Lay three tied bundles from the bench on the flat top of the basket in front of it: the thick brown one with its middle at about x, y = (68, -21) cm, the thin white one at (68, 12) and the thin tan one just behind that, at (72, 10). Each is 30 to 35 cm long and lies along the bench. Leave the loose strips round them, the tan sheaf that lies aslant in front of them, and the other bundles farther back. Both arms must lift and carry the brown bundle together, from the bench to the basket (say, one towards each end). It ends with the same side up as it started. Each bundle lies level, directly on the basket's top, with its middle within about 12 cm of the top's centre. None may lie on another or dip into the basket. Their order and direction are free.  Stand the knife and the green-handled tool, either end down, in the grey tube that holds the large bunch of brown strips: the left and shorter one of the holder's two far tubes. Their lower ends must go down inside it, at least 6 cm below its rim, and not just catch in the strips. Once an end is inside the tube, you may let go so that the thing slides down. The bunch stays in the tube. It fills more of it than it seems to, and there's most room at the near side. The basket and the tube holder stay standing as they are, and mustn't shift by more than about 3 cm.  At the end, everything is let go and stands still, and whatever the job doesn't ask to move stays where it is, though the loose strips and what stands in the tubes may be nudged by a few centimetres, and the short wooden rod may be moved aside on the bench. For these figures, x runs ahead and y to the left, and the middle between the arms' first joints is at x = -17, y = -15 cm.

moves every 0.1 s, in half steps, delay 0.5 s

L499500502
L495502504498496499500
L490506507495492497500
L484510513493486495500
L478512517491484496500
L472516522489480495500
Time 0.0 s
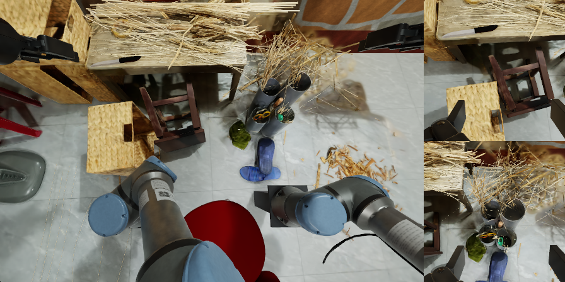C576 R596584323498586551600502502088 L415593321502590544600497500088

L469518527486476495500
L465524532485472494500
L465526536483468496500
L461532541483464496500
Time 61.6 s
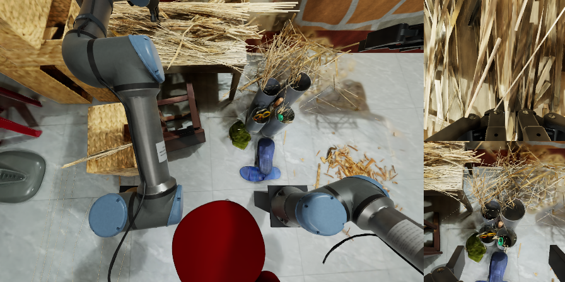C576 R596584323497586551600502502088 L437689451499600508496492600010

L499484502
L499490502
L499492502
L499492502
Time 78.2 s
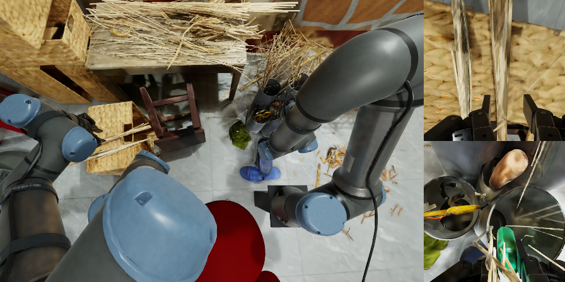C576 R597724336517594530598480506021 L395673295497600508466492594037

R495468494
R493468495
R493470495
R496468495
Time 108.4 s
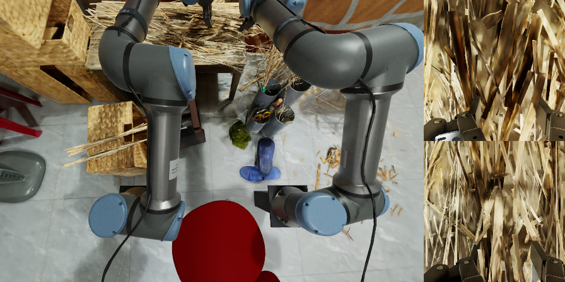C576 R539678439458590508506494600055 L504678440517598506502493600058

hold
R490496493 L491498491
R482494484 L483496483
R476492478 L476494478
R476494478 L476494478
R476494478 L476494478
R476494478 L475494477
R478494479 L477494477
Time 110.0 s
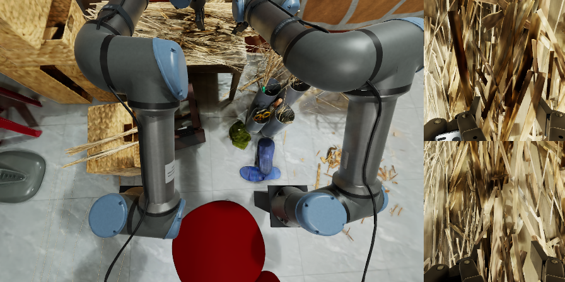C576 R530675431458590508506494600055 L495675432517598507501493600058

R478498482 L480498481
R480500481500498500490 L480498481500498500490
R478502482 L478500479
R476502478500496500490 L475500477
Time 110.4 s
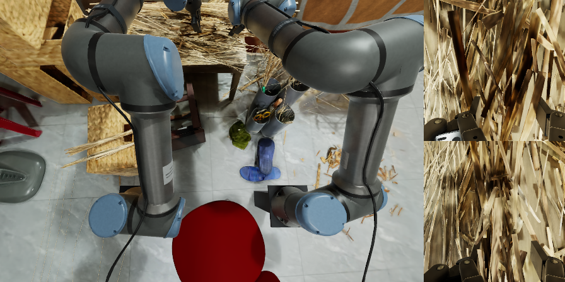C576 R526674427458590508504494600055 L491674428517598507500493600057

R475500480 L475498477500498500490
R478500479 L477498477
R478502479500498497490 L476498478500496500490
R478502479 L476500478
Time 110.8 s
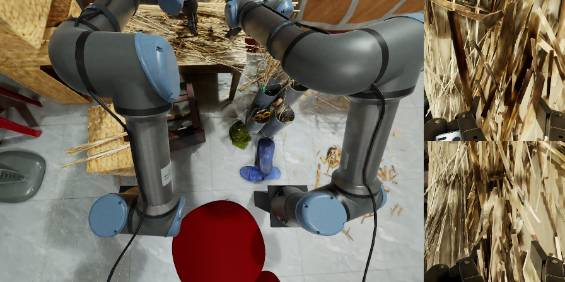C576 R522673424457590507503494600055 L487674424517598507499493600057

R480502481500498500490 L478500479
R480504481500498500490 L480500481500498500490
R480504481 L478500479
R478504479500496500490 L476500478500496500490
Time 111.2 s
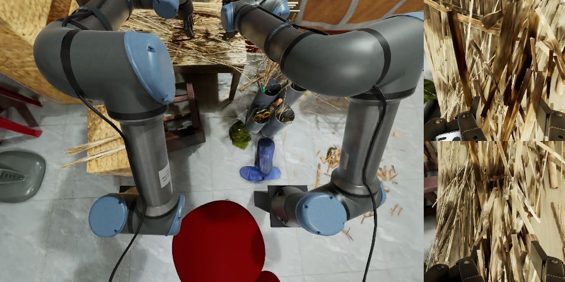C576 R517673420457590506502494600055 L483673420517598508498493600057

R478504479 L476500478
R478504479 L476500478
R476504478498498499490 L475500477500498500490
R476502478 L475500477
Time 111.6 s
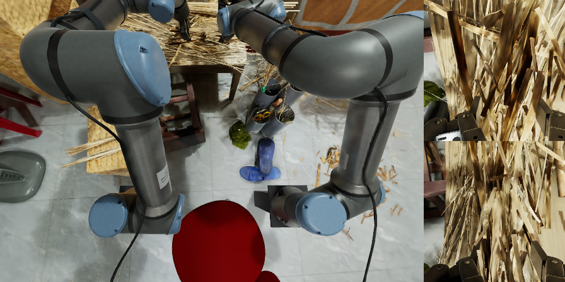C576 R514673417458590506500493600055 L479673416517598508496493600057

R480504481 L478500479
R481504482500498500490 L480500481498498499490
R481504482 L478500479
R478504479500496500490 L476500478500496500490
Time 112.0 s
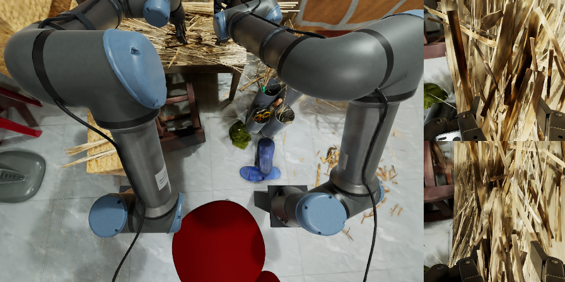C576 R509673413457590505499493600055 L475673412516598508494493600057

R476504478 L475502477
R478504479 L476502478
R476502478500498500490 L475500477500498500490
R478502479 L476500478
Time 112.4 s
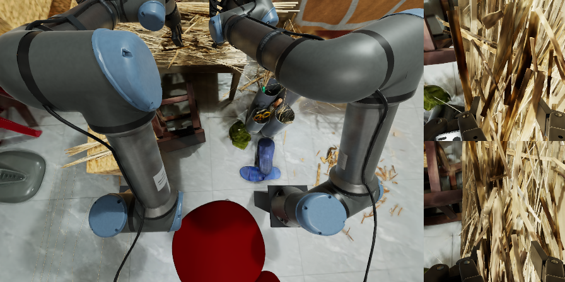C576 R505673410457590504497494600055 L471673408517598508493493600057

R481502482 L478500479
R481504482500498500490 L480502481501498498490
R480504481 L478500479
R478504479501496498490 L476500478500496500490
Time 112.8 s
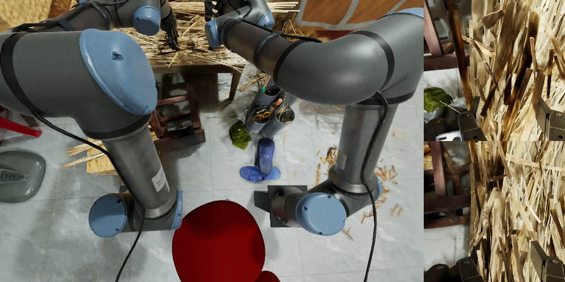C576 R501673406457590504496494600055 L466673403516598508492493599057

R478504479 L476500478
R478504479 L475500477
R476504478498498499490 L475500477500498500490
R478504479 L475500477
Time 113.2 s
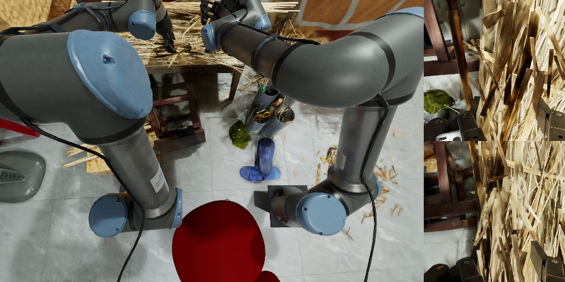C576 R497673403457590503495494600055 L462673400516598509490493599057

R481504482498498499490 L480502481
R481504482 L480500481500498500490
R481504482500496500490 L478500479
R478504479 L475500477498496499490
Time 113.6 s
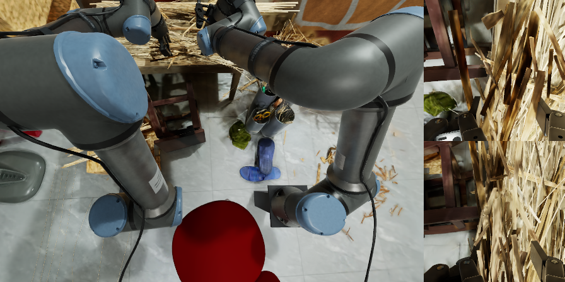C576 R493673399457590503493493600055 L458673395516598509489493599057

R478504479 L475502477
R479504478 L475502477
R479504478500498500490 L476500478500498500490
R478504479 L476500478
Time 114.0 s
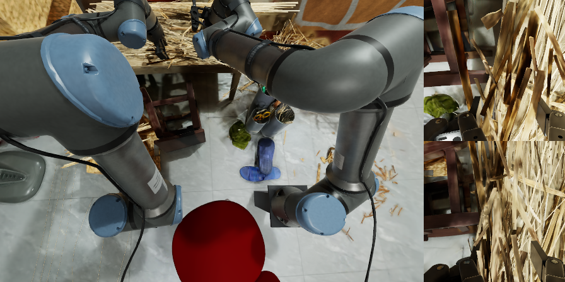C576 R489673396457590502492494599055 L454673392516598509487493599057

R481504482 L478500479500496500490
R480504481498498499490 L478500479
R481504482 L478500479
R478504479498496499490 L475502477500498500490
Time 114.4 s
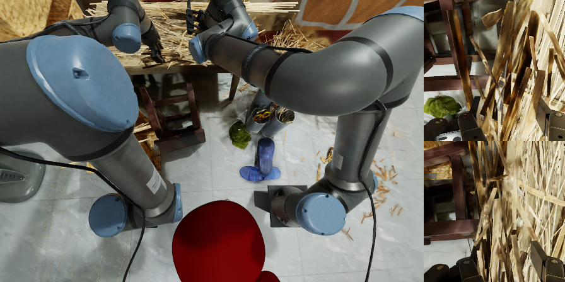C576 R484673392457590502490494599055 L450673387516598509486494599057

R478504479 L475500477
R478504479 L475500477500496500490
R479504478500498500490 L475500477
R478504479 L476502478
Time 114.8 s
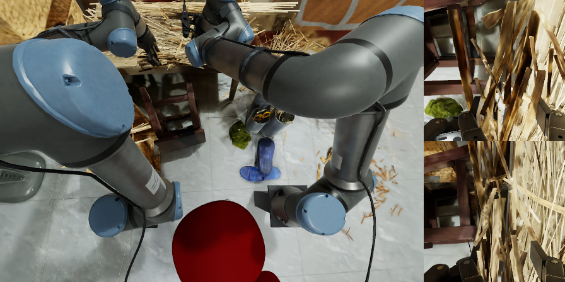C576 R480673388457590500488494599055 L446673383516598509484494599057

R483504483501498498490 L478502482500498500490
R483504483 L478500482
R481504482500496500490 L478500479500496500490
R479504478 L475500477
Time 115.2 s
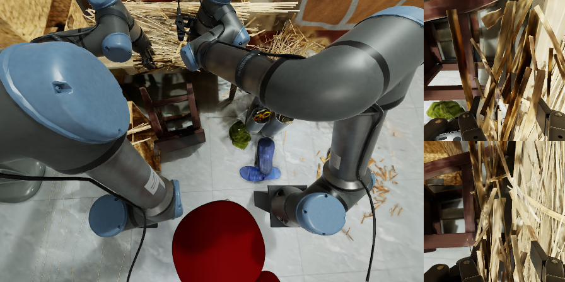C576 R476673385457590500487494599055 L442673379516598509483494598057

R478506479 L475502477
R479506478500498497490 L473502476500498500490
R478506479 L475500477
R479504478501498498490 L475500477
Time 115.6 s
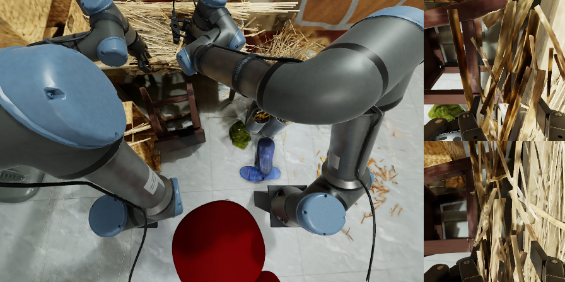C576 R472673382457590500486493599055 L438673375516598509481494598057

R483506483 L478500482500498500490
R483504483500498500490 L480500481
R481506482 L478500479500496500490
R478506479498496499490 L475500477
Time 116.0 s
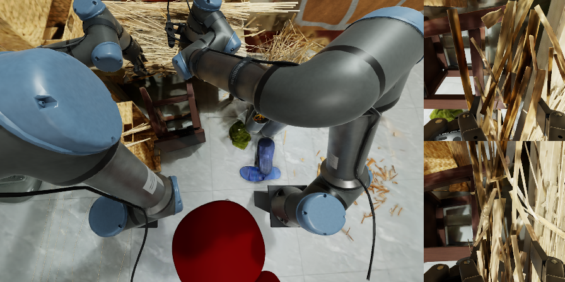C576 R468673378457590499484494598055 L434673371516598510480494598057

R478506479 L475502477
R478504479 L475502477500498500490
R479506478 L475502477
R481506479500498500490 L475500477500496500490
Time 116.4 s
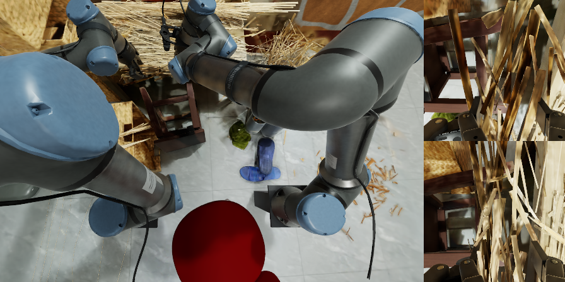C576 R464673375457590499483493598055 L430673367515598510479494597057

R483504483 L478500479
R483504483 L478500479
R481506482498498499490 L476502478500498500490
R480506481 L475502477
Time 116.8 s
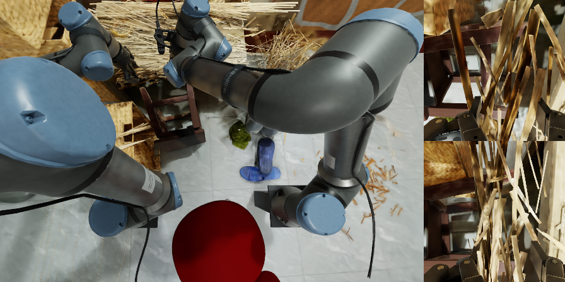C576 R459673371457590497481494598055 L426673363515598510477494597057

R480506481501496498490 L475502477500496500490
R480506481 L475500477
R480506481 L475500477
R480506481498498499490 L475500477500498500490
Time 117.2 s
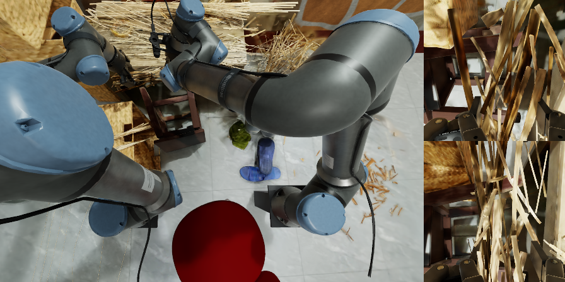C576 R455673367457590497480494598055 L422673359515598510476493597057

R483506483 L478502479
R483506483 L478502479
R481508482500498500490 L476502478500498500490
R480508481 L476500475
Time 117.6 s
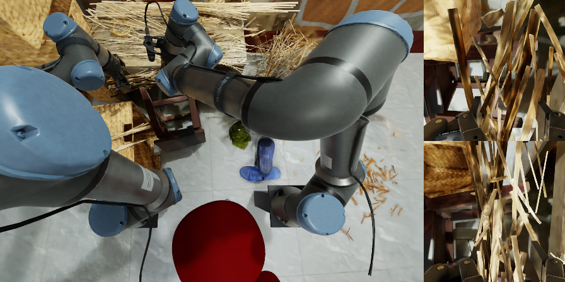C576 R451672364457590497478493597055 L418673355515598511474493596057

R480508481 L474500474500496500490
R480510481500498497490 L476502475
R480510481 L476502475
R480510481 L475502477500496500490
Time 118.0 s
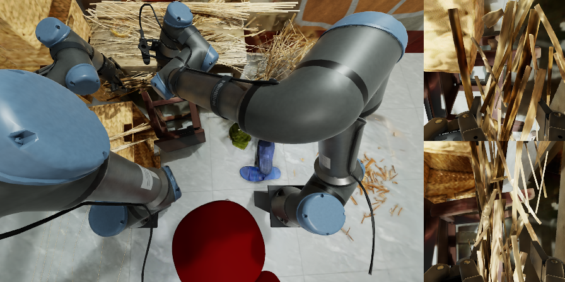C576 R447672360457590496477494597055 L414673351515598511473493596057

R483510483498498499490 L478500479
R483510483 L478502479
R482510484498498499490 L476500478
R480510481501498498490 L474502474500498500490
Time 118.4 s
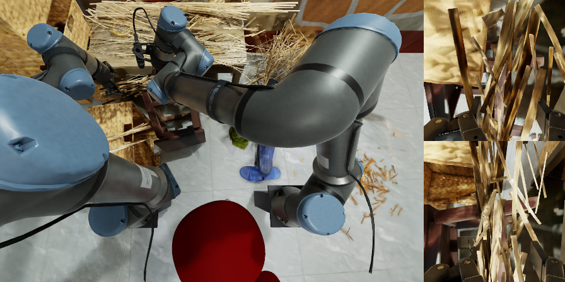C576 R443672357457590495475493597055 L410673347515598512472493596057

R478508482 L475500477
R481510482501498498490 L476502475500496500490
R481510482 L476502475
R480510481498496499490 L474502474
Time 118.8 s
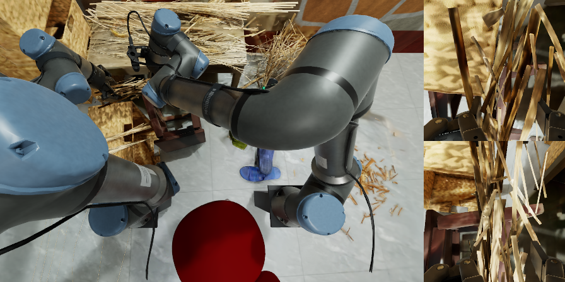C576 R439672353457590494474494596055 L406673343515598512470493595057

R483508486 L478500479499498502490
R483508486 L478500479
R483510483 L476502478500496500490
R480510481500498497490 L473502476
